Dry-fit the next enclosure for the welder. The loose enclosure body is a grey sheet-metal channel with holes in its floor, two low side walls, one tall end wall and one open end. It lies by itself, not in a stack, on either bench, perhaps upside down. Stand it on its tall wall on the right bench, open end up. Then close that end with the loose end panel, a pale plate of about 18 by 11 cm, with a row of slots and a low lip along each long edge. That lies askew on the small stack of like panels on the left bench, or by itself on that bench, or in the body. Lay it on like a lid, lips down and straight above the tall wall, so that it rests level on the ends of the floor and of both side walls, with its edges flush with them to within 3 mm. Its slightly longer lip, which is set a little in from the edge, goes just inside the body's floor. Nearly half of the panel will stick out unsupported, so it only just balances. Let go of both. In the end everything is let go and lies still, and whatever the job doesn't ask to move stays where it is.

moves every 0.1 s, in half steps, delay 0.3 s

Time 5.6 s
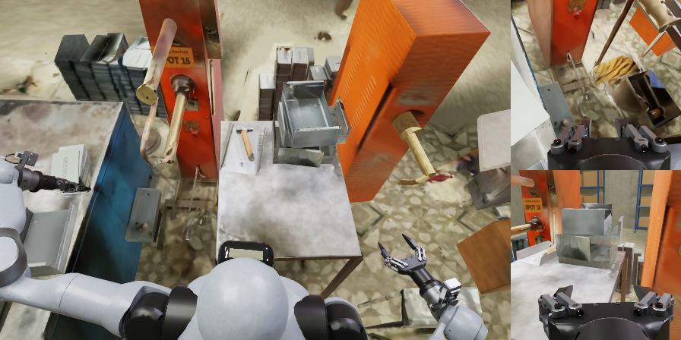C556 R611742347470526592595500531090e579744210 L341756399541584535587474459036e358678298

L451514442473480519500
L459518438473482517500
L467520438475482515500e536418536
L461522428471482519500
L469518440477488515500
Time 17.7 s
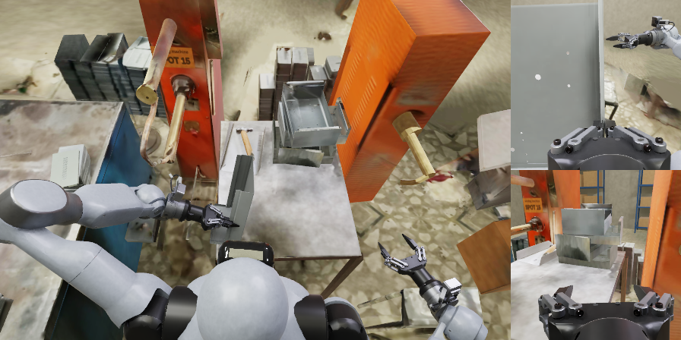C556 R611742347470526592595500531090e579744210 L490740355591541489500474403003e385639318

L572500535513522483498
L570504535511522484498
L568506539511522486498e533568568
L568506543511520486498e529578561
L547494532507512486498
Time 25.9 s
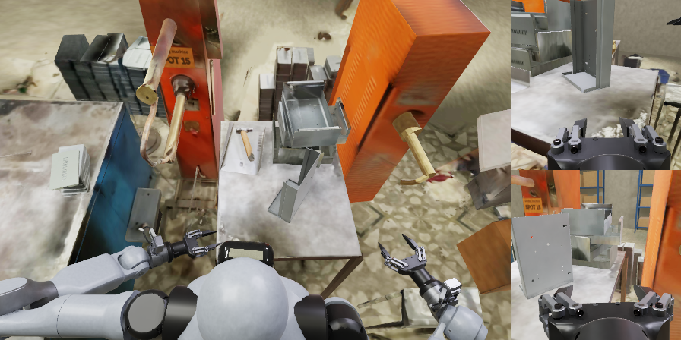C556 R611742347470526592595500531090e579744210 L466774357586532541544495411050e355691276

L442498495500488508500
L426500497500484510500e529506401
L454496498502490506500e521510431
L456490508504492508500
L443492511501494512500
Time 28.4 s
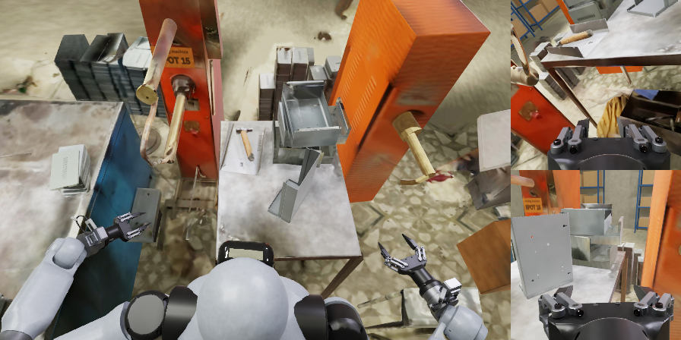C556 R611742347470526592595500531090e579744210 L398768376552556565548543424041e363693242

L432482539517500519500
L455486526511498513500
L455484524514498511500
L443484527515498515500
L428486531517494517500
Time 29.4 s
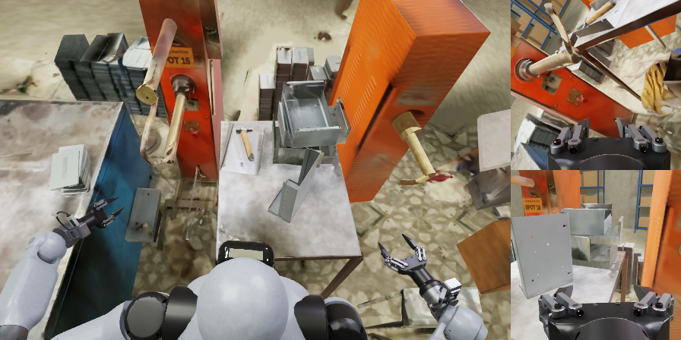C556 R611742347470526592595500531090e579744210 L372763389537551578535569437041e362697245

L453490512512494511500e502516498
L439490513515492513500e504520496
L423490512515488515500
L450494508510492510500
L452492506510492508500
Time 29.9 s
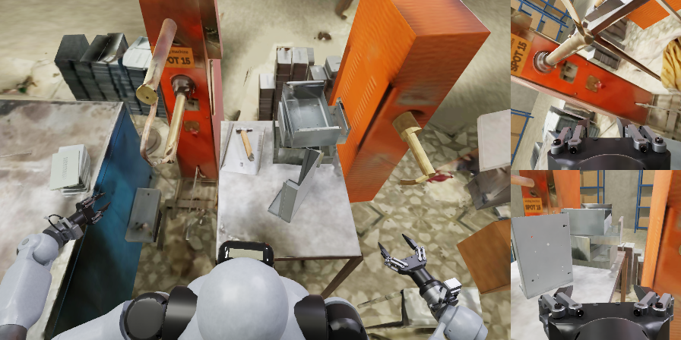C556 R611742347470526592595500531090e579744210 L358761393527546585528580448041e362699246

L436492507513490513500
L422494506513488515500
L450498504510492508500
L452496502510490510500
L440494503511488513500
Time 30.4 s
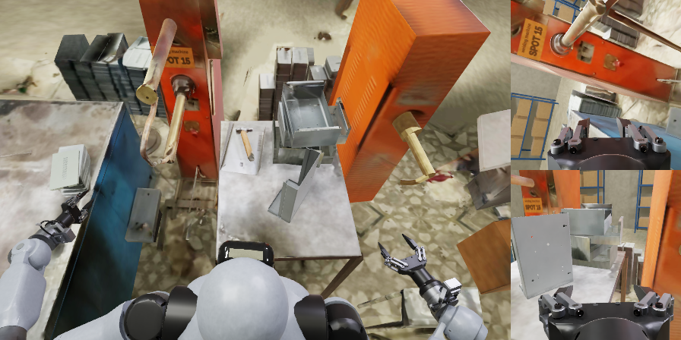C556 R611742347470526592595500531090e579744210 L342759395514539591522588459041e362701246

L424494500513486515500
L446498499508490508500
L450498498508490508500
L438494499511486513500
L428500497511484513500
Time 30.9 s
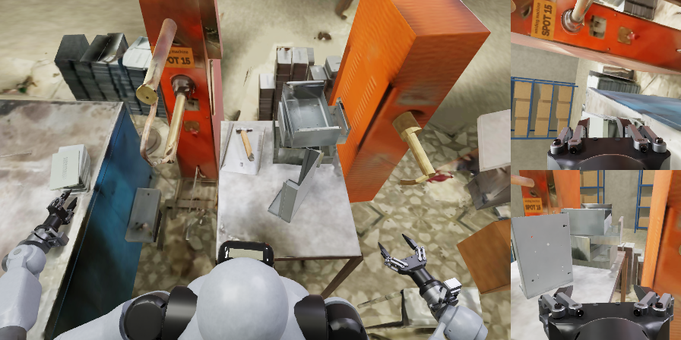C556 R611742347470526592595500531090e579744210 L326759395501531595516594469041e362703247

L452500498508490508500
L460498498506492508500
L462496498506490508500
L464498498506492506500e502514506
L472498501506494504500
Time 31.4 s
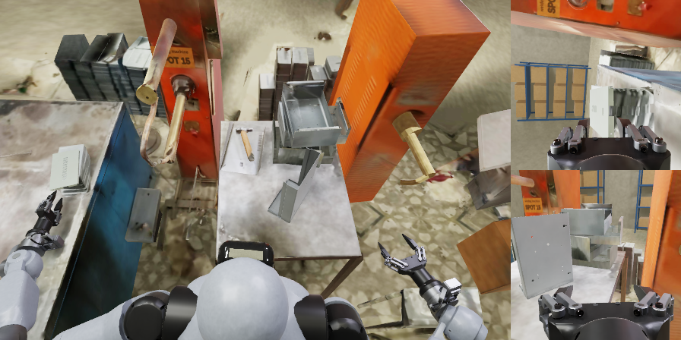C556 R611742347470526592595500531090e579744210 L313758394489523597510597478041e361704249

L474496499504494504500
L480498499504496504500
L486496501504496502500
L486498501502496502500
L486496501504496502500
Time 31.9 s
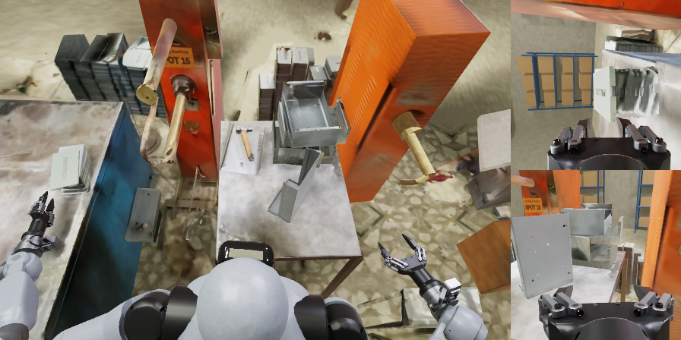C556 R611742347470526592595500531090e579744210 L305758394482519596506598482041e361706250

L484496501
L490498500
L496496502
L500494502
L502494502
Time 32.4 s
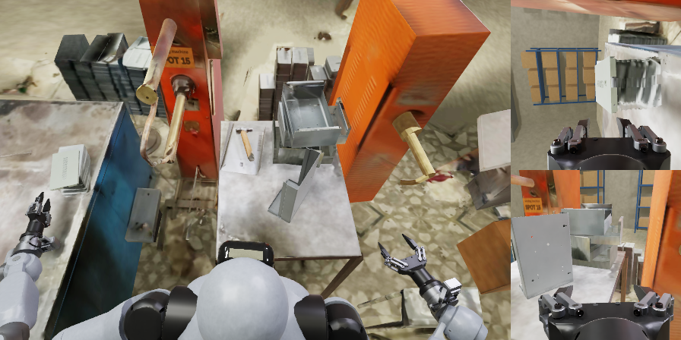C556 R611742347470526592595500531090e579744210 L301759393478517596504599484041e361707251

L502496502
L502496502
L502498502
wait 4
L495516518510500504500
L490534534520500507500
L486548539516498505500
L482546539512498505500
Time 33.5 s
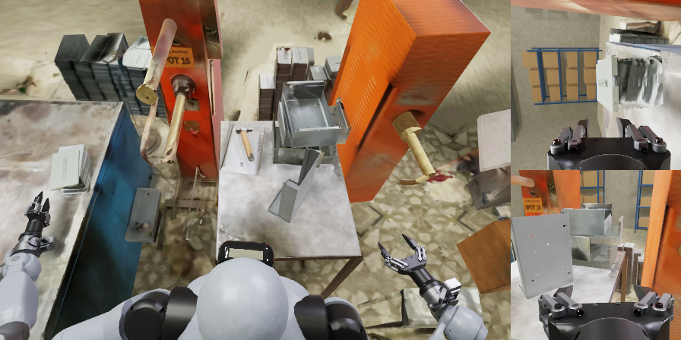C556 R611742347470526592595500531090e579744210 L301758394478514597504599486041e361708253

L484524543510500502500
L482514543
L482504539
L484500533
L491500518500498502460
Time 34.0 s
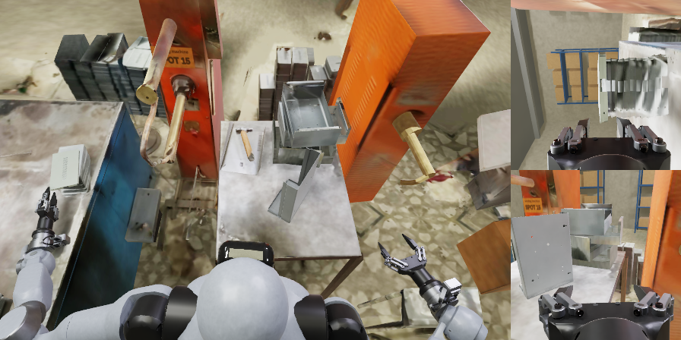C556 R611742347470526592595500531090e579744210 L299766403479501598501600499041e360716268

L494502504500498502460
L496504498500498500471
L498502498500500500490
L498502498500500500490
L496502498500500500490
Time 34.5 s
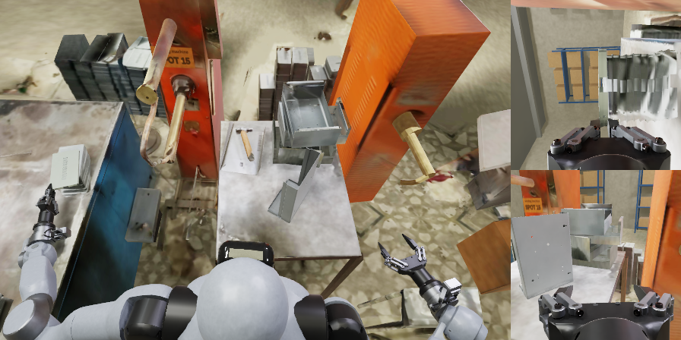C556 R611742347470526592595500531090e579744210 L297766410478500598500600500011e361722273

L500486496
L502468494
L512448491
L521436489
L520460493
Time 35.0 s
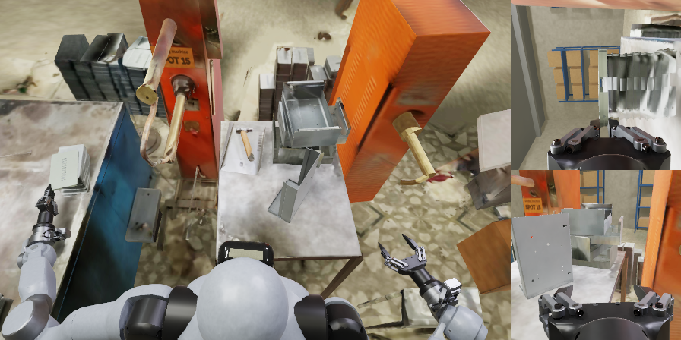C556 R611742347470526592595500531090e579744210 L297765409477501597501600499011e361720272

L514484501
L506496502
L502492504
L502492502
L502494502
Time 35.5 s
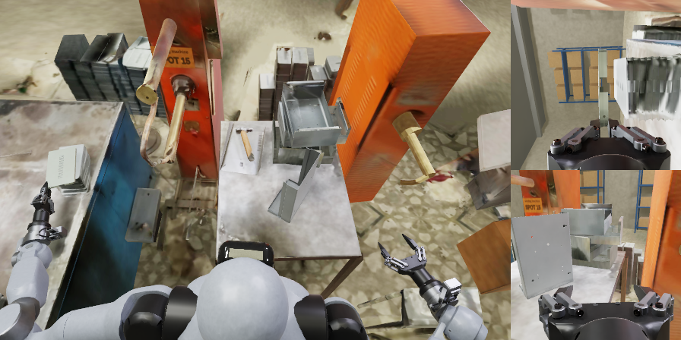C556 R611742347470526592595500531090e579744210 L299757407478501598500600499011e358711268

L502494502
L502496502
L502496502
hold
hold
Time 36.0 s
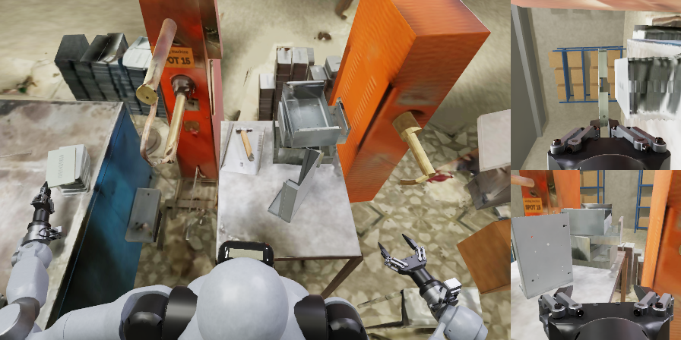C556 R611742347470526592595500531090e579744210 L299757407478501598500600499011e358711268

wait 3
L528494491500506500490
L555488481500512500490
L571486475500516500490
L549490480500510500490
L549494480498510500490
L561494479498512500490
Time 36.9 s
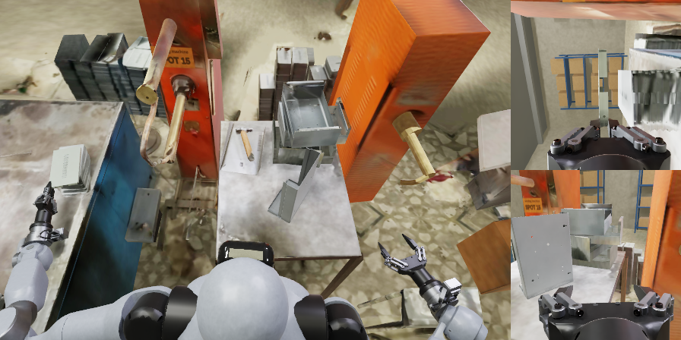C556 R611742347470526592595500531090e579744210 L306754405483500599500600500011e358708264

L569494473500514500490
L549496480500510500490
L549500480500510500490
L561502477500512500490
L569506471500514498490
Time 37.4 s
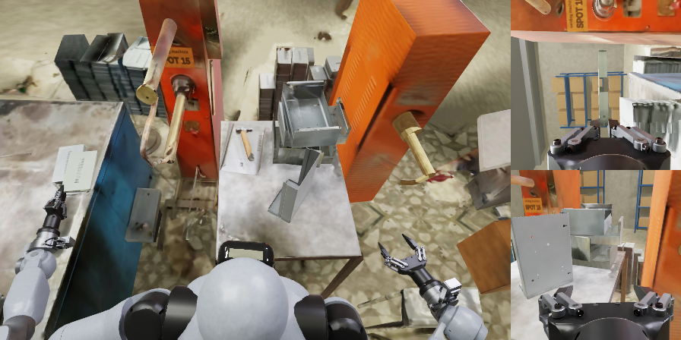C556 R611742347470526592595500531090e579744210 L321752400494500600500600500011e360707254

L547504480500510500490
L547506480500510500490
L559510477500512500490
L571516473500512500490
L549510480500508500490
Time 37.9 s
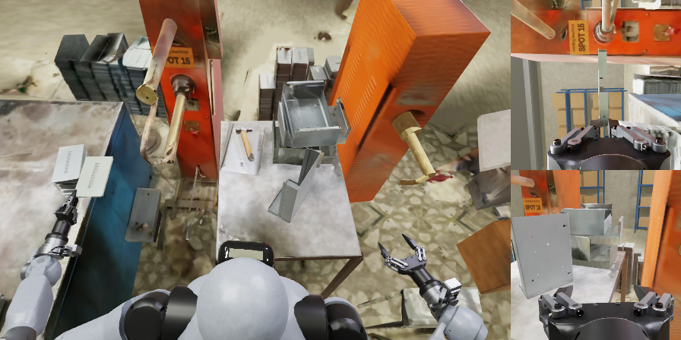C556 R611742347470526592595500531090e579744210 L334752395504500600500600500011e362707248

L549514482498508500490
L559518479498510500490
L571522475500512498490
L549518482500508498490
L549520484498506500490
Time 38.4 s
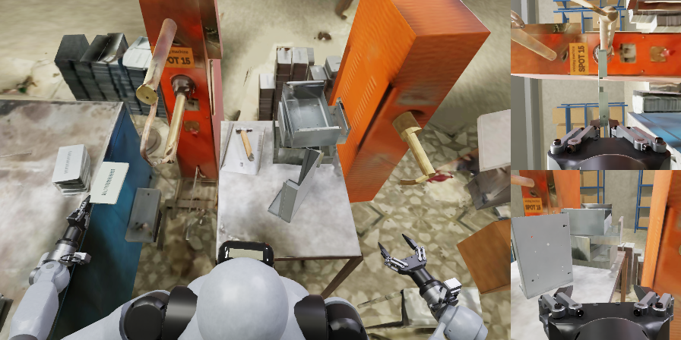C556 R611742347470526592595500531090e579744210 L349755390513500599500600500011e364706244

L559520483500508502490
L573526479498510500490
L549520486498506498490
L551518488500506498490
L561520489500506500490
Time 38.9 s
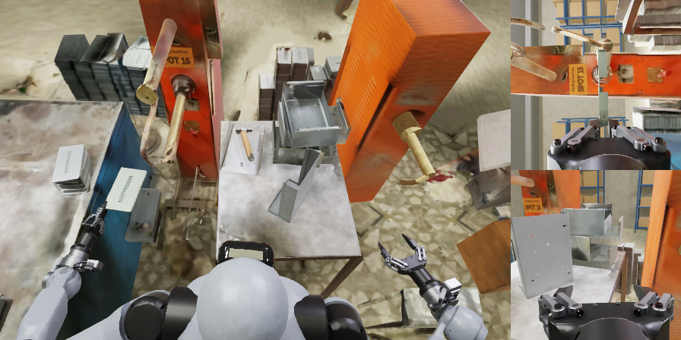C556 R611742347470526592595500531090e579744210 L364759386521500598500600500011e365707241

L575522490500506500490e508516490
L552512492e508514490
L552512496500504498490
L564514499
L580516498498506500490
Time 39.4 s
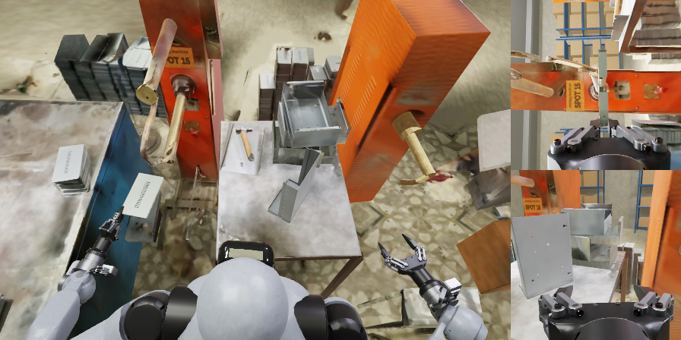C556 R611742347470526592595500531090e579744210 L378763384526500596500600500011e366708240

L558508499
L554506503
L564506509
L582504508500504498490
L558502507
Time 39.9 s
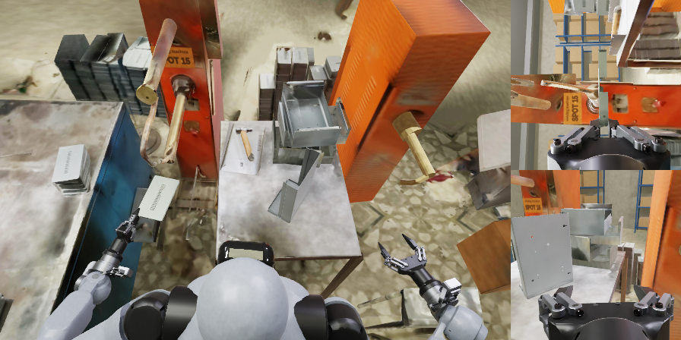C556 R611742347470526592595500531090e579744210 L391766383529501596501600499011e366710240

L558498509
L565498515
L581492516
L558492511
L555488513502504500490
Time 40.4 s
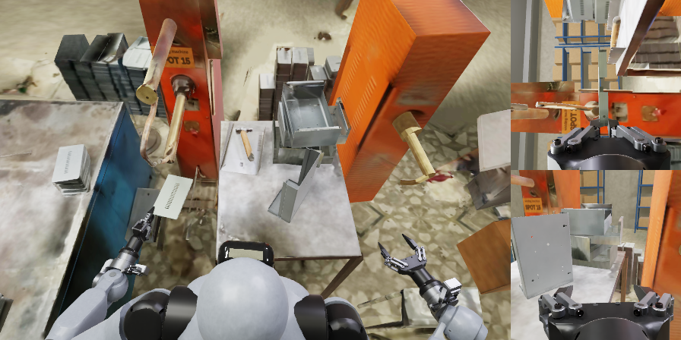C556 R611742347470526592595500531090e579744210 L406767386529501596500600499011e366714243

L561486519
L575480524
L555484517
L553480517
L557478521500502500490
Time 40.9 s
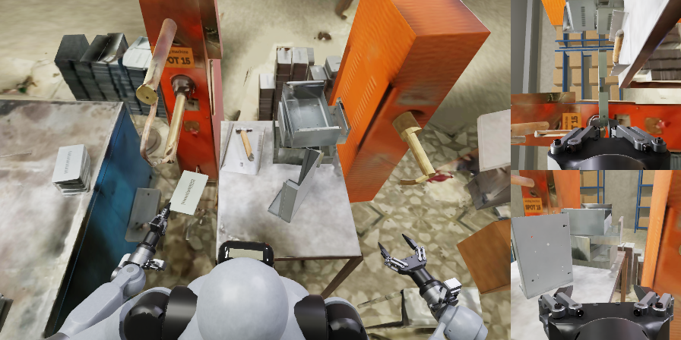C556 R611742347470526592595500531090e579744210 L421765390530501595500600499011e366719247

L571466523
L551474516
L563460521502506498490
L582446534500506498490
L594418538502510498490
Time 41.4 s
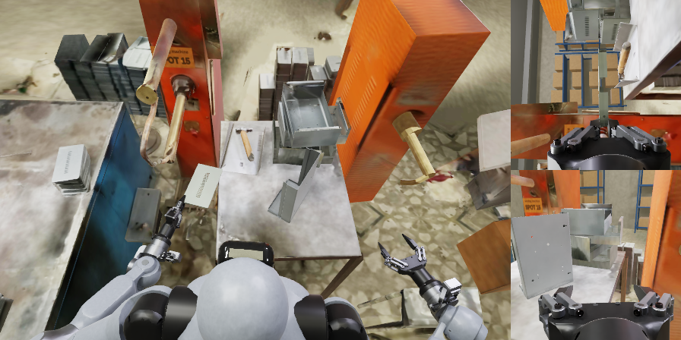C556 R611742347470526592595500531090e579744210 L435760395532501595500600499011e367726253

L592408534504512498490
L581402530504512500490
L577396526504514498490
L577392520504516498490
L577394516504518500490
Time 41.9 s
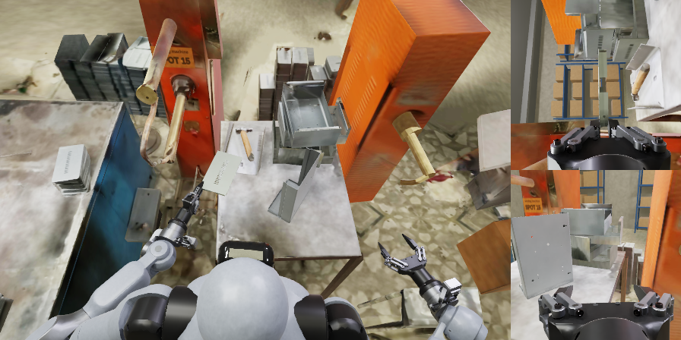C556 R611742347470526592595500531090e579744210 L452748402537502593500600498011e368733263

L584400506502516498490
L588406502502514498490
L586428494504512498490
L576448492504508498490
L573466487500508498490
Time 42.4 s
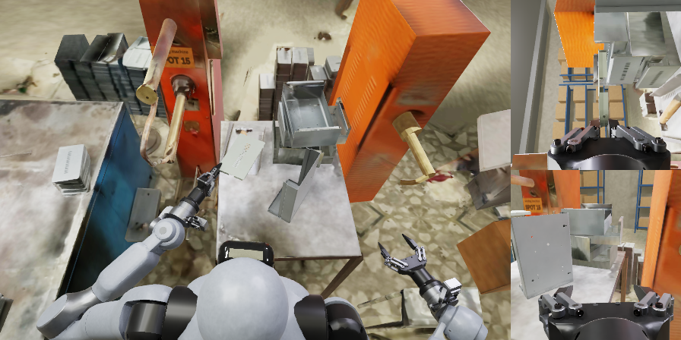C556 R611742347470526592595500531090e579744210 L471725407549502587500600498011e370739279

L549472490502506498490
L551480490
L563490489500502500490
L577488482500506500490
L573492481e564544539
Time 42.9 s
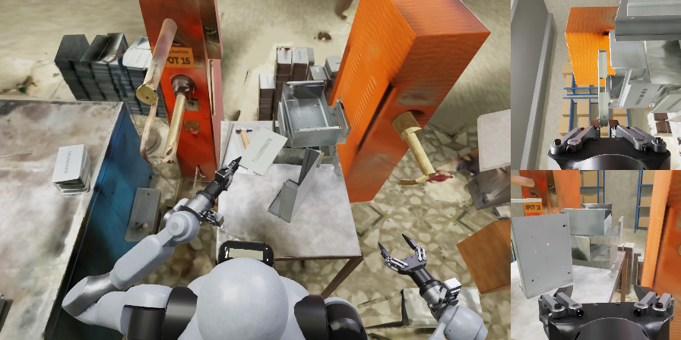C556 R611742347470526592595500531090e579744210 L489713406555500584501600499011e379748295

L573500481e571550529
L551502486
L541508490
L536514494
L541518490e549536490
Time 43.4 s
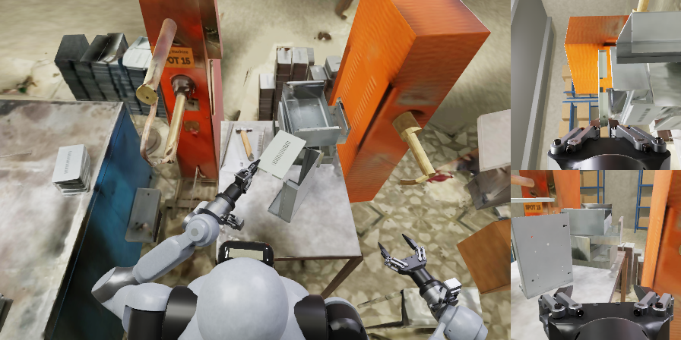C556 R611742347470526592595500531090e579744210 L505712402557500582500600499011e392757304

L522510497e543534480
L514516499
L510516500
L516518497
L514516497e525522477
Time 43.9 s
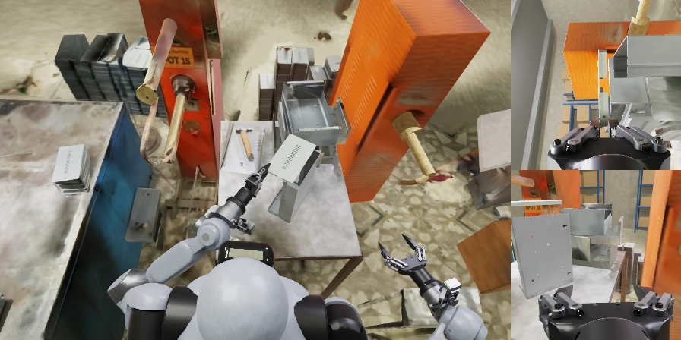C556 R611742347470526592595500531090e579744210 L513714400557500582500600500011e401763304

L512514499e527524473
L508516498
L508514500
L508510498
L506506498e513510487
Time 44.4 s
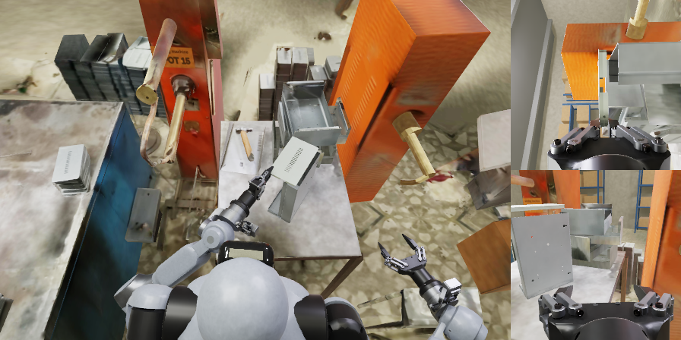C556 R611742347470526592595500531090e579744210 L516718399557500582501600500011e405766301

Le513508489
hold
hold
hold
hold
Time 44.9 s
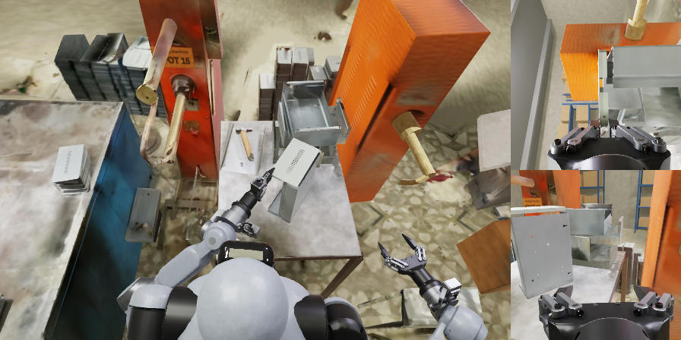C556 R611742347470526592595500531090e579744210 L517719399557500582501600499011e407768299

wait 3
L502506502500502500490
L504512502
L500516502500502500490
L500516502
L500512502e505506486
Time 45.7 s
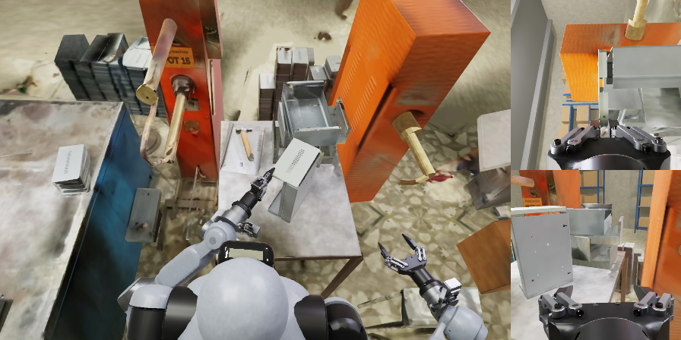C556 R611742347470526592595500531090e579744210 L517720399557500582501600500011e407768298

L500510500e507506486
L500508500
L502506500
L502504498
L502504496
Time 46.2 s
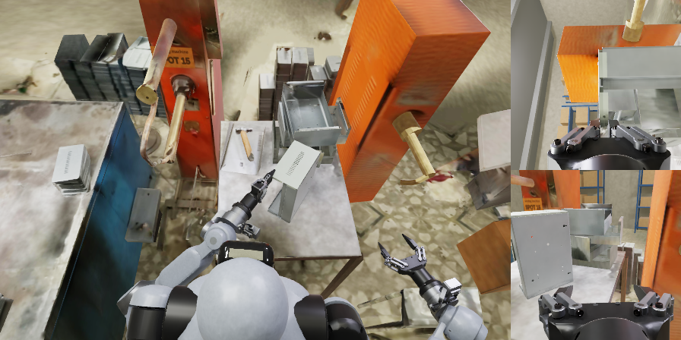C556 R611742347470526592595500531090e579744210 L517723399558500582501600499011e407769296

L502506498
hold
hold
hold
hold
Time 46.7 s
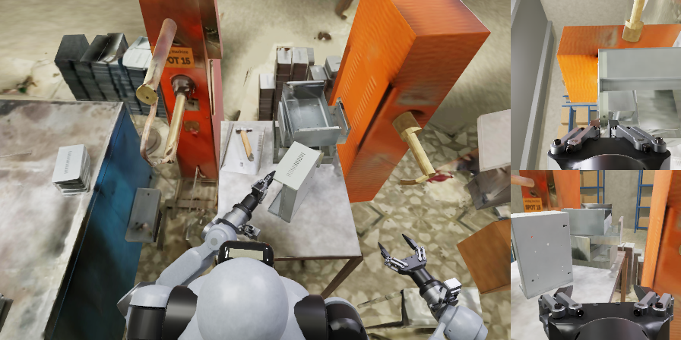C556 R611742347470526592595500531090e579744210 L518724399558500582501600500011e408769295

L500502500498500500530
L500502500498500500530
L500500500500500500525
L500500500500500500508
hold
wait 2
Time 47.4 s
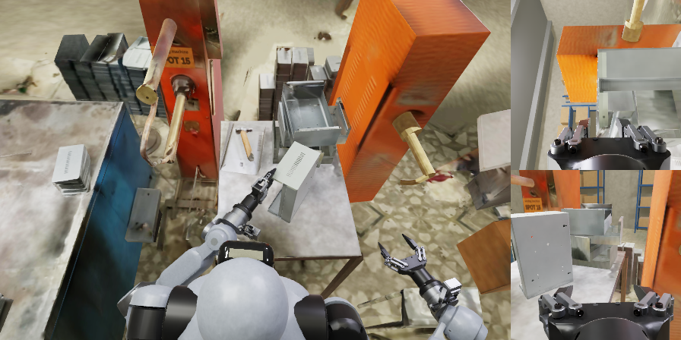C556 R611742347470526592595500531090e579744210 L518724399558500582501600500039e407769295

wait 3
L494500500
L490500500
L474498503
L464496502
L448496506
L446496505
L458496506
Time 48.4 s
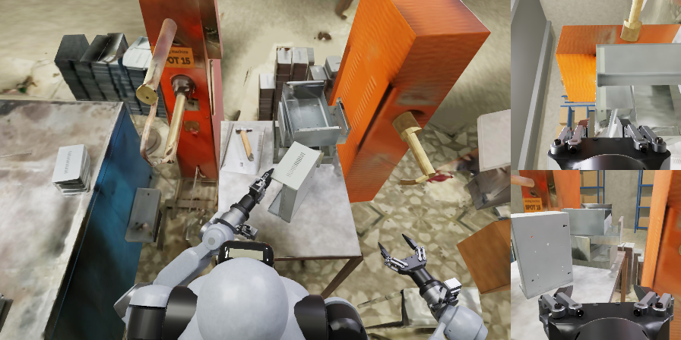C556 R611742347470526592595500531090e579744210 L515725399558501582501600499040e405768293

L466496506
L470496505
L472496505
L478496503
L482496503
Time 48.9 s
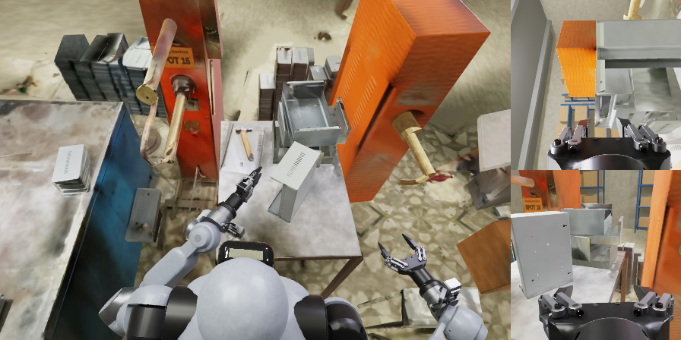C556 R611742347470526592595500531090e579744210 L505725401558501582501600499040e397765289

L484496501
L484496501
L484496501
L486496501
L492498500
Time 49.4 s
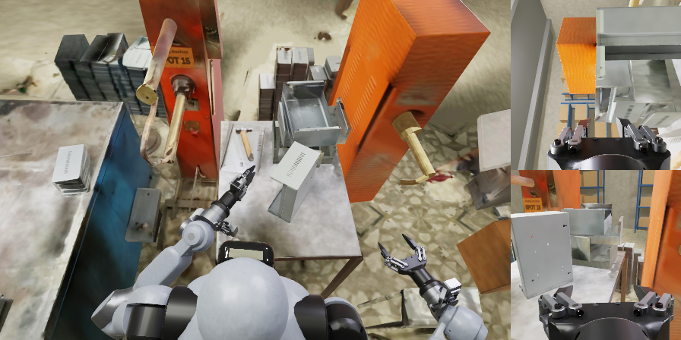C556 R611742347470526592595500531090e579744210 L500725402558501582501600499040e393762287

hold
hold
hold
hold
hold
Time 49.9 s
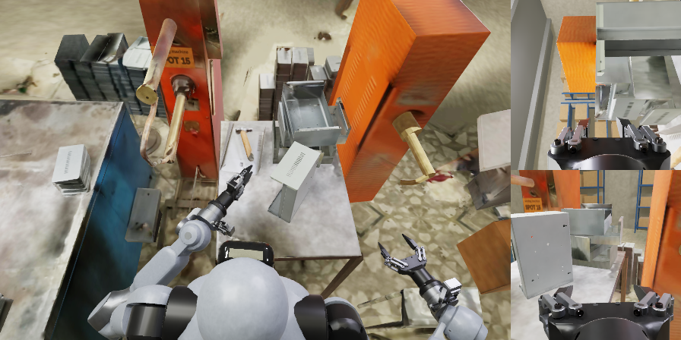C556 R611742347470526592595500531090e579744210 L497725402557500582501600499040e392761286

hold
hold
hold
hold
hold
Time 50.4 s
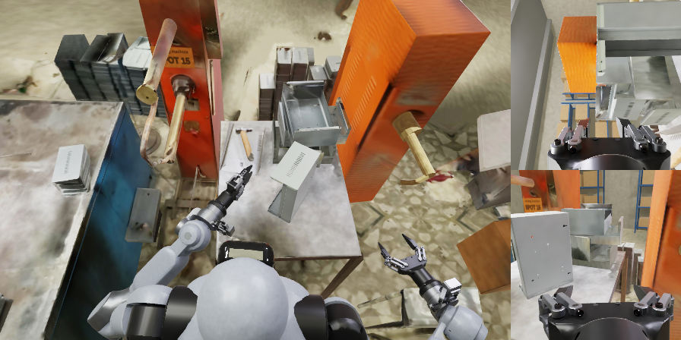C556 R611742347470526592595500531090e579744210 L497724402558500582501600499040e392761286

hold
hold
hold
hold
hold
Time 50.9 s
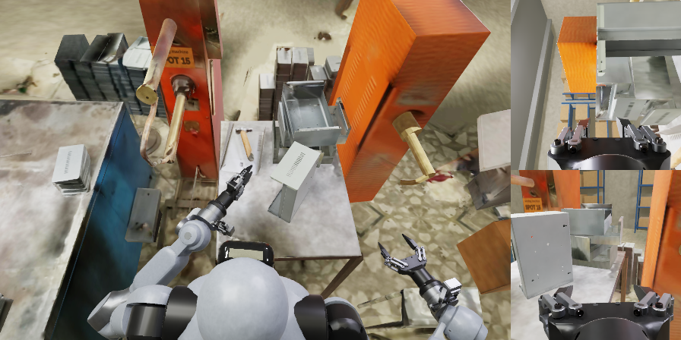C556 R611742347470526592595500531090e579744210 L497724402558500582501600499040e392761286

done
